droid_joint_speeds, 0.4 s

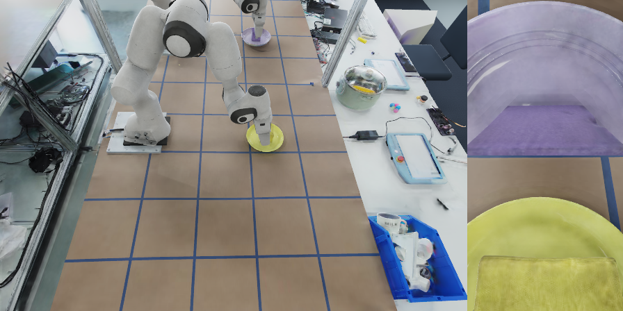R joints -12 31 3 -135 -23 180 60, 535 -413 51, 25 -1 -97, -2 -100 1, 52. L joints -12 35 15 -123 -20 155 65, 555 420 42, 0 0 -100, 0 -100 0, 50. Camera 335 -1138 1010, 4 53 -85, 100 -3 3

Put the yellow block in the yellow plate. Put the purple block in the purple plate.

[-0.01, 0.00, 0.00, 0.00, -0.01, 0.00, 0.00, 0.37, 0.00, 0.00, 0.00, 0.00, 0.00, 0.00, 0.00, 0.39]
